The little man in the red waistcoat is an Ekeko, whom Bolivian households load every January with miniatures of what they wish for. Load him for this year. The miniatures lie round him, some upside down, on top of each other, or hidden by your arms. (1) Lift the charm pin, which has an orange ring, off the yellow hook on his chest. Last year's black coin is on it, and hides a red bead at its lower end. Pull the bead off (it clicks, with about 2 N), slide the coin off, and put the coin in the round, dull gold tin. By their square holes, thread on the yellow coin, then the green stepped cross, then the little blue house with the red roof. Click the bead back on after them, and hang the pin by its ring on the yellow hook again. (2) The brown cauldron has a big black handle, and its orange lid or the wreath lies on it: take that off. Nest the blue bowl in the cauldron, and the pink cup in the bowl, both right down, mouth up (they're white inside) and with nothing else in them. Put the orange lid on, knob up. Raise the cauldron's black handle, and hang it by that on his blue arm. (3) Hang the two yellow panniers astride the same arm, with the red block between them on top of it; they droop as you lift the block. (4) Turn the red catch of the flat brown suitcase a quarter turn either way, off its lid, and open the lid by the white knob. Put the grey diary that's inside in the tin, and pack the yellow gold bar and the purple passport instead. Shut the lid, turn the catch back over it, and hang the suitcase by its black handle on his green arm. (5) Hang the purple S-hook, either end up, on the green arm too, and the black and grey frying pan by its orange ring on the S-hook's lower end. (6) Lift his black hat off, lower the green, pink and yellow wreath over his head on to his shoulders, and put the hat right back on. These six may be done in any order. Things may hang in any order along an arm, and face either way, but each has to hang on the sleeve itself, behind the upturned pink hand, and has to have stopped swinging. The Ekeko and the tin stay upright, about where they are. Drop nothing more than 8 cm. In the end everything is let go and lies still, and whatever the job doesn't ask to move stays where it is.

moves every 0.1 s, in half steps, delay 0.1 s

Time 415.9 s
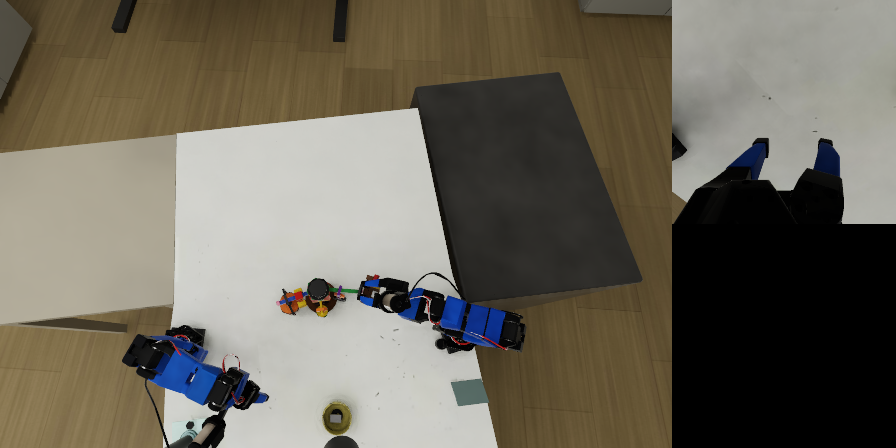C571 R506689283420550532525480595023 L449699235504600496415505552045

R496510495493502507490
R499516494491504504490
R496514495494502501490
R495510497
R495506497503498511490
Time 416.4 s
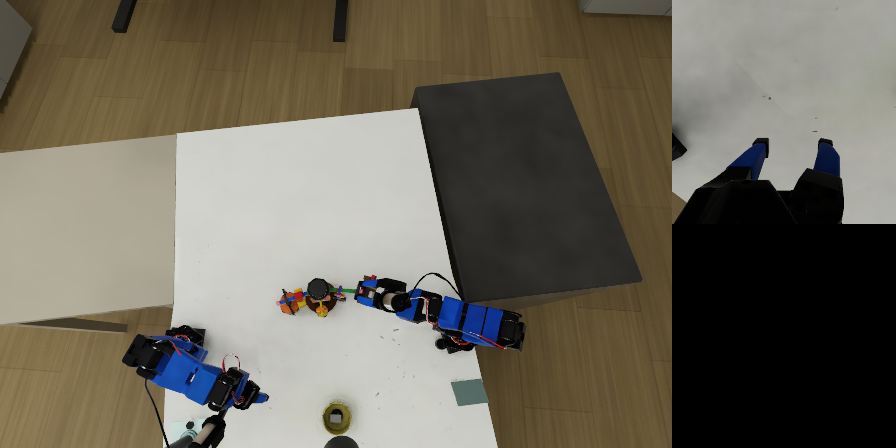C571 R505690283417546532527483595023 L449699235504600496415505552045

R493504496505498522490
R496506495502500520490
R496506495498500518490
R496504495498500518490
R498504496498500518490
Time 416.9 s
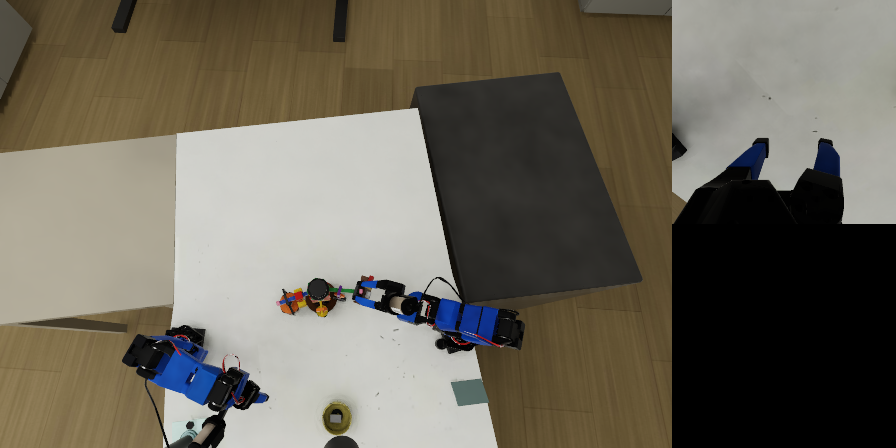C571 R504690283411530534531485594023 L449699235504600496415505552045

R498504496496500510490
R499504494
R499502494
R499502494
R500502496
R500504496
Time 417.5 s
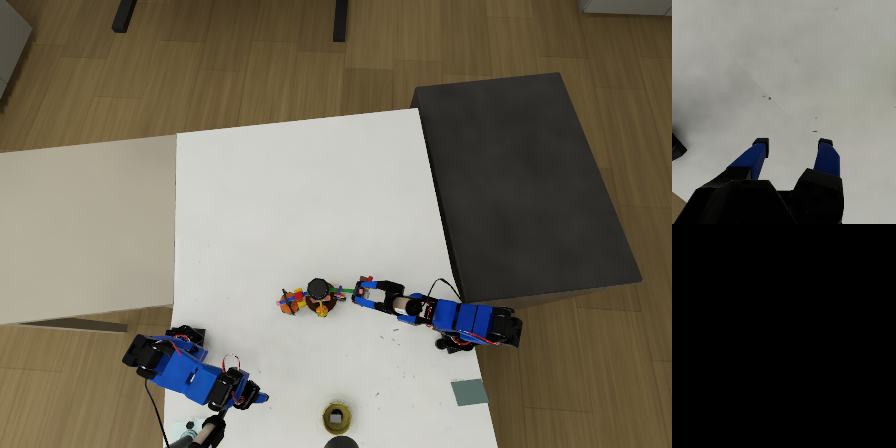C571 R504691283409525534532488594023 L449699235504600496415505552045

hold
hold
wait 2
R494500501503500511490
R490500501502500523490
R489500503500500526490
